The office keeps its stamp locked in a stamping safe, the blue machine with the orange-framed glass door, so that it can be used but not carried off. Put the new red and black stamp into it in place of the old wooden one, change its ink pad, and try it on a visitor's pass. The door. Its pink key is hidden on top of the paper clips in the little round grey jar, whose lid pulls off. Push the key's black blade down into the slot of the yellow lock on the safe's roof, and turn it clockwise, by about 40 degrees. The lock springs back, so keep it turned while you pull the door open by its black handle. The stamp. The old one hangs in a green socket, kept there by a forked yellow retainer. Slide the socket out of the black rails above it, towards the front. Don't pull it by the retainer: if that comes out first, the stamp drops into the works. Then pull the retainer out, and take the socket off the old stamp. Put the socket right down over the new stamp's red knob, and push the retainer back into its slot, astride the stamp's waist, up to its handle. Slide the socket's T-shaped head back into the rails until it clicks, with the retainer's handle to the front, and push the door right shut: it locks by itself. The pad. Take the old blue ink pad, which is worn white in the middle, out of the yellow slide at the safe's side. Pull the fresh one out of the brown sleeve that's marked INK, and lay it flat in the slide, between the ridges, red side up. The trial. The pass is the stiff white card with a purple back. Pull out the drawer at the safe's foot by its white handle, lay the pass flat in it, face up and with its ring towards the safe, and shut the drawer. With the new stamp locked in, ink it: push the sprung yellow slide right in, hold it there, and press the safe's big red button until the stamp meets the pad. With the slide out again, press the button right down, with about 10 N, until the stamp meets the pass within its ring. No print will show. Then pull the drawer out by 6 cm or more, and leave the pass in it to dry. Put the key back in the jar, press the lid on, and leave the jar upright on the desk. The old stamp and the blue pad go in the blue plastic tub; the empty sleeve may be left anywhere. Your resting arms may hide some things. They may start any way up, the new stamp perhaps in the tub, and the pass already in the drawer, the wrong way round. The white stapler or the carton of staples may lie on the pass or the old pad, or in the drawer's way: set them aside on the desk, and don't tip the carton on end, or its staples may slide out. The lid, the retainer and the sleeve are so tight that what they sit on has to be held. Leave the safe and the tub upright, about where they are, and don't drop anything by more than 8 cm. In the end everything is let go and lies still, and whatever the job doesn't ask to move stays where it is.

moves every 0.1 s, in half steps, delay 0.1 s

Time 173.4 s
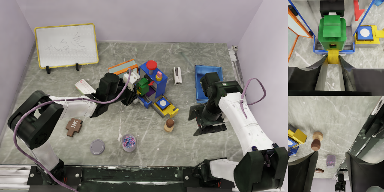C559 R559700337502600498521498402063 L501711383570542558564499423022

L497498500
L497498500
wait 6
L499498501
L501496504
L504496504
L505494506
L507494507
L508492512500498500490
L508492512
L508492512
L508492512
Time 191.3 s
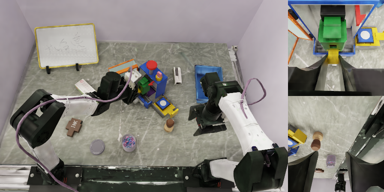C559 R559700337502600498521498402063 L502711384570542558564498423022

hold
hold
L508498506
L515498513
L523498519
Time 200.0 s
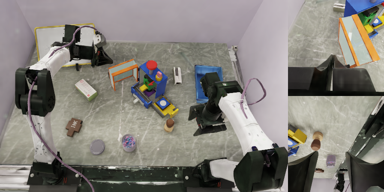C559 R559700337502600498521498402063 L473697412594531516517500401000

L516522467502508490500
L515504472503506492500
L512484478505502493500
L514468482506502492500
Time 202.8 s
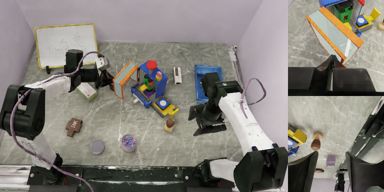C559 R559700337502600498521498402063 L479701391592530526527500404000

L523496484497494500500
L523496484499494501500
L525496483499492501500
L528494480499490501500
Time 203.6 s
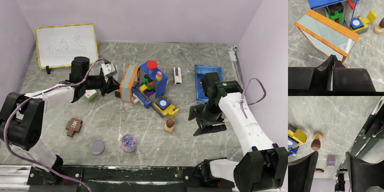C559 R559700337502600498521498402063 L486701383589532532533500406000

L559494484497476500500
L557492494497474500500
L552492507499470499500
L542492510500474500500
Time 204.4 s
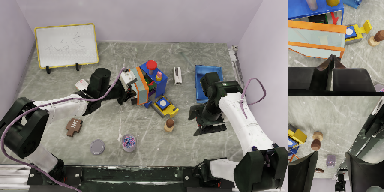C559 R559700337502600498521498402063 L501702376583536542546500411000

L540488531502486496500
L535486533503488494500
L534486531503488494500
L533484530503490494500
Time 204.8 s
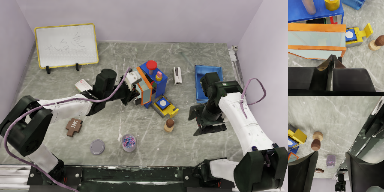C559 R559700337502600498521498402063 L504702377581537545549500413000

L535484530503490494500
L538484530503490494500
L537484531503490494500
L537484531503490494500
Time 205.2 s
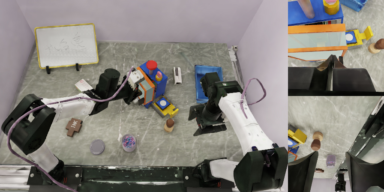C559 R559700337502600498521498402063 L507702378580538546550499413000

L530484530504492496500
L523484528504492496500
L517486525504492496500
L516490521503494494500
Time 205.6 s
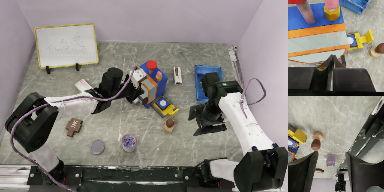C559 R559700337502600498521498402063 L509701379580537547551500414000

L518490519503494494500
L518490519503494494500
L516490518504494496500
L516488518504496496500
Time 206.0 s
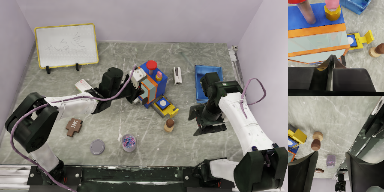C559 R559700337502600498521498402063 L509701380580537548552499414000

L516488518504496496500
L505482512504496496500
L494478503504496496500
L478470491504496496500
L460462480504496496500
L444450465506496495500
L434452455506496495500
L451460464510492488532
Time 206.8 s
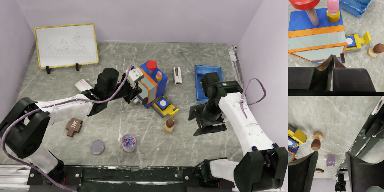C559 R559700337502600498521498402063 L505695377580533551553501415000

L471470475515490481532
L494480487518490475527
L504472496521488470500
L514456498526490466500
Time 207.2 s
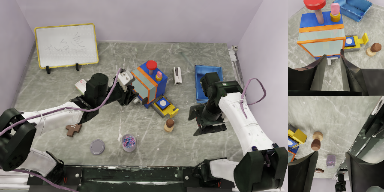C559 R559700337502600498521498402063 L501691374580522556557503418032

L520448501529490463500
L520452504527488462500
L520458504524488461500
L524464511522488461500
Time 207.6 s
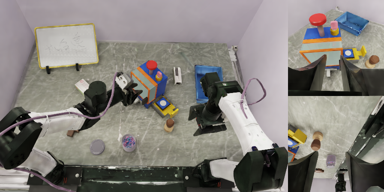C559 R559700337502600498521498402063 L505684374580501560560504420032

L530460518522488461500
L531472525516490470500
L529478525509494478500
L524472527508496482500
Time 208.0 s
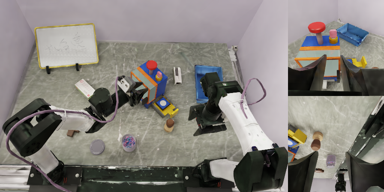C559 R559700337502600498521498402063 L510685376577489563563502423032

L520470525508496485500
L518482519505498490500
L516496515502498493500
L516500512
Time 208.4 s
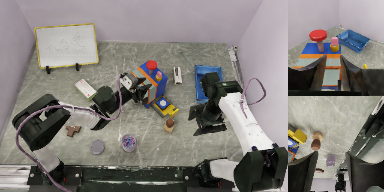C559 R559700337502600498521498402063 L512682380576484563564501424032

L516500512
L516500512
L514498509
L510498505
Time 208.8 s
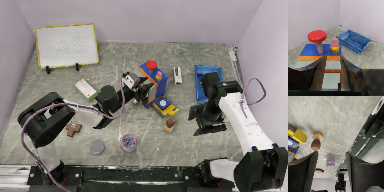C559 R559700337502600498521498402063 L514683381575483564565501424032

L507498502
L504496502
L504496502
L504498502
L504498502
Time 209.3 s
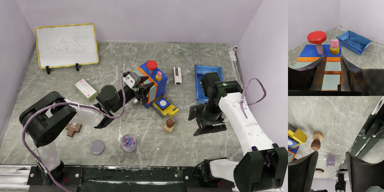C559 R559700337502600498521498402063 L515683382575482564565501424032

hold
hold
hold
hold
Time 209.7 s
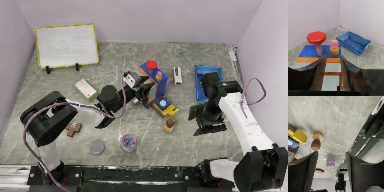C559 R559700337502600498521498402063 L515682382575482564565500424032

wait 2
L510502508
L519504515
L529504523
L529508523
L522508518
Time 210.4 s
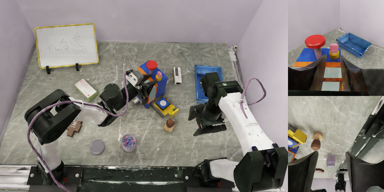C559 R559700337502600498521498402063 L519682385575480563565500424032

L516510515
L515510513
L515512513496500504500
L512516510494500505500
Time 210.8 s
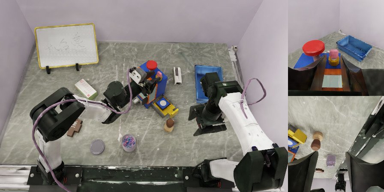C559 R559700337502600498521498402063 L522680387574478563565500424032

L511518509493500507500
L512520510493500507500
L514518512493500507500
L509518510494500505500
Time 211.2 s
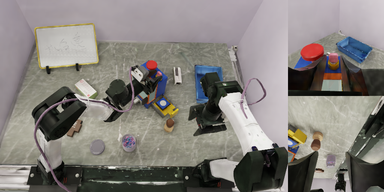C559 R559700337502600498521498402063 L524680388575478563565500424032

L504520507494498505500
L498522504494498505500
L498522504495498507500
L498520504495498507500
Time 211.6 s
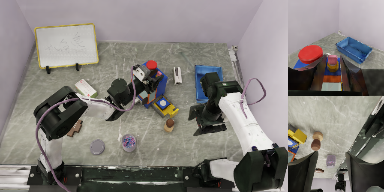C559 R559700337502600498521498402063 L524680389575478563565500424032

L498520504495498507500
L498518504495498507500
L498516504496498504500
L499510501
hold
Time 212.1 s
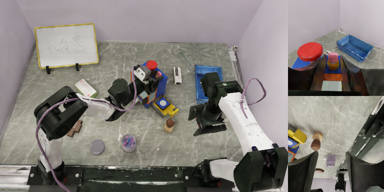C559 R559700337502600498521498402063 L524682389574481564565499424032

hold
L500496500
L500496500
L500496500
L500496500
L499496499
L499496499
hold
L500496500
hold
L500496500
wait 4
L500496500500500500478
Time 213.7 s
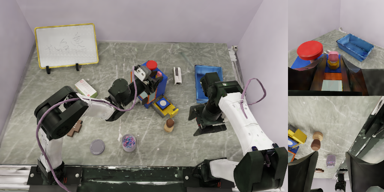C559 R559700337502600498521498402063 L524683389574482565565499424032

L500496500500500500478
L500496500500500500484
L500496500500500500489
L500496500500500500489
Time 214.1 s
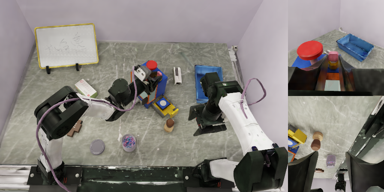C559 R559700337502600498521498402063 L524683389574482565565499424021

L500496500500500500489
L499486499503500497490
L499474499506500495490
L499462499509500492490
L497450500512500489490
L496440498512500489490
L496430498513500488490
L497422497512500489490
L497414497512500489490
L497410497512500489490
L497412497512500489490
L497428497510500491490
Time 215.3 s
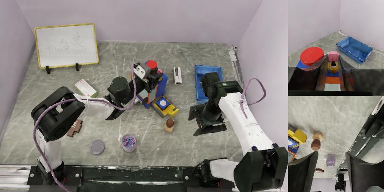C559 R559700337502600498521498402063 L524675390574477564565499424021

L496458496504500496490
L497482497
L497488497
L497486497
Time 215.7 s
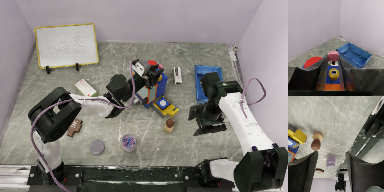C559 R559700337502600498521498402063 L524671390573475564565499424021

L497484497
L497484497
L497484497
L499490499
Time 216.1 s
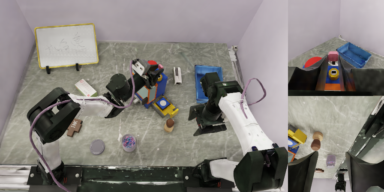C559 R559700337502600498521498402063 L524671389573475564565499424021

hold
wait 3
L488498490
L475494479
L459494461498502504490
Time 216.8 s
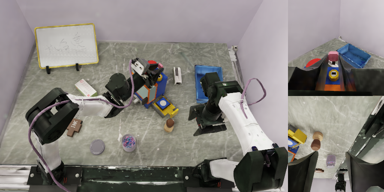C559 R559700337502600498521498402063 L523668389573474563565500424022

L449502447494502508490
L456522443485502516490
L468538448479504522490
L480560451472504528490
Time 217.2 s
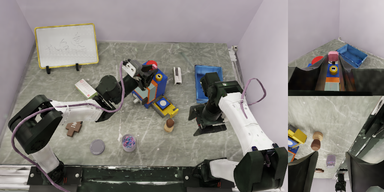C559 R559700337502600498521498402063 L516662381573475563565499424022

L485580451464506535490
L490594447461506541490
L490600444458508543490
L487604444457506545490
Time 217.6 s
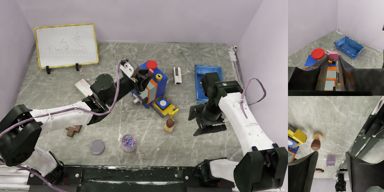C559 R559700337502600498521498402063 L514664375577491563563499422022

L484606444455506546490
L483604443454504548490
L481594444455504549490
L481586444457504548490
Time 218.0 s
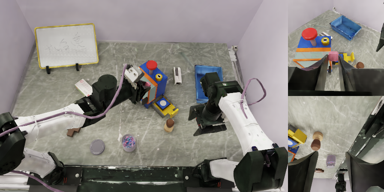C559 R559700337502600498521498402063 L511675367578518559561497421022

L477586442455502549490
L474592439455502549490
L473594438455502552490
L472594439457502553490
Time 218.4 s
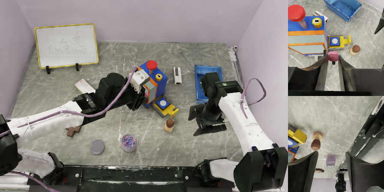C559 R559700337502600498521498402063 L509682359574543552559496419022

L470596441458502555490
L470604441458502558490
L466610436458502560490
L465606435459504559490
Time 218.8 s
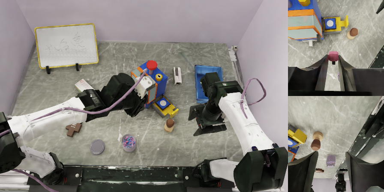C559 R559700337502600498521498402063 L507689352563565541558496418022

L463600433462504559490
L463594433462504559490
L462590432463504561490
L461588430466506561490
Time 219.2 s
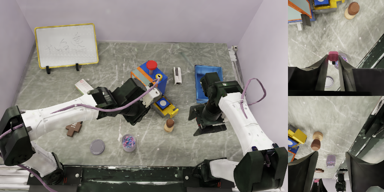C559 R559700337502600498521498402063 L504698343548584527555496417022

L456584432468506559490
L460570444475504550490
L462564456481502542490
L466558463486502535490
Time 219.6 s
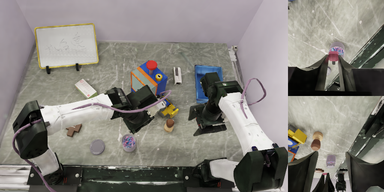C559 R559700337502600498521498402063 L502706336531594516552497415022

L470556468487502531490
L476554471487500528490
L478550476489500526490
L480546481491498522490
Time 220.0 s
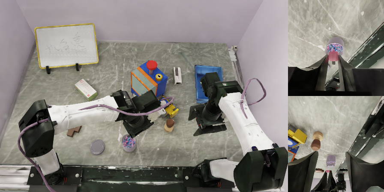C559 R559700337502600498521498402063 L500710333524596512551498414022

L484544485492498518490
L484544488494498517490
L484548488495498515490
L484548488495498515490
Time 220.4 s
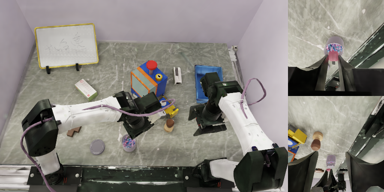C559 R559700337502600498521498402063 L500711333522597511551498414022

L484546488495498515490
L482546486495498515490
L481546485495498515490
L481544485495498515490
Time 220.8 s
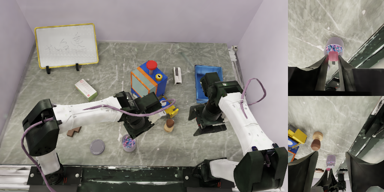C559 R559700337502600498521498402063 L500712333522597511551498414022

L479544486494498517490
L481538488495500515490
L486524494495500510490
L490508495
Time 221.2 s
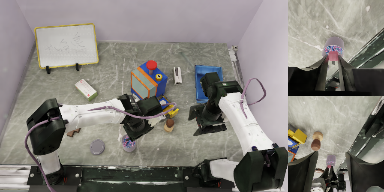C559 R559700337502600498521498402063 L498717331516598509551499414022

hold
hold
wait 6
L497504500
L496512498
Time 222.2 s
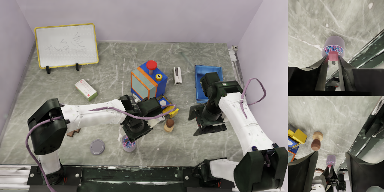C559 R559700337502600498521498402063 L498718331515598508551499414022

L496518498
L499522501
L507520505503500494490
L512522508505500493490
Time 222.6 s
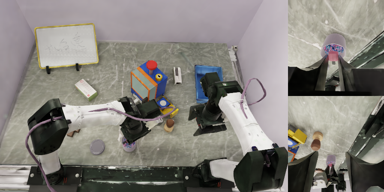C559 R559700337502600498521498402063 L495721330513599507551500414022

L512516508505500493490
L514514509505500493490
L511520506503500494490
L510522505503500494490
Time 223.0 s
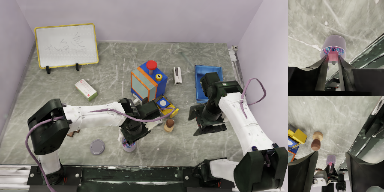C559 R559700337502600498521498402063 L495722330513599507551500414022

L507528505503500494490
L506532503
L504534502
L506534503
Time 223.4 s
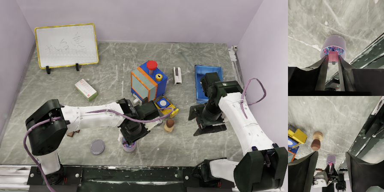C559 R559700337502600498521498402063 L495721330515598508551499414022

L506534503
L506534503
L506528503
L510514505
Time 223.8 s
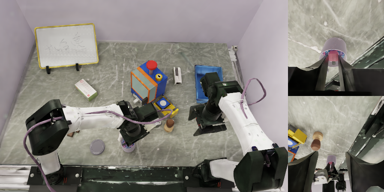C559 R559700337502600498521498402063 L495725329514599508551500414022

L510508505
L507504505
L503504503
hold
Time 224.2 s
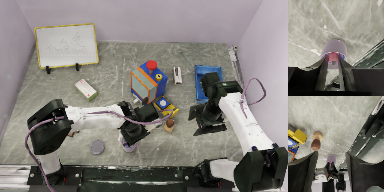C559 R559700337502600498521498402063 L496726330516598509551499414022

hold
hold
L499502501500500500514
L500502500500500500507
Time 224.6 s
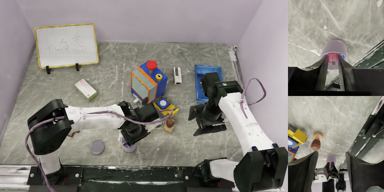C559 R559700337502600498521498402063 L496726330516598509551499414022

L500502500500500500506
hold
hold
hold
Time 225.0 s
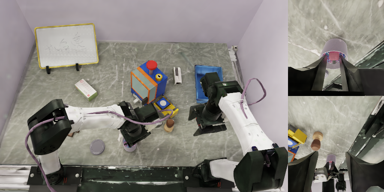C559 R559700337502600498521498402063 L496726330516598509551500414029

hold
L499492499
L497484497
L494476497
L494468497
L493460495
L492452494
L490442495
L493434495
L493422495
L494410497
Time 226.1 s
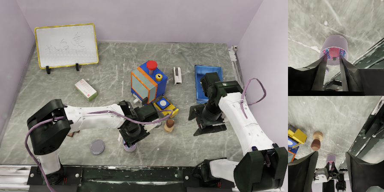C559 R559700337502600498521498402063 L494724330513599508551500414029

L468414486
L440422476502498496500
L414446471501496499540
L395472468499494501540
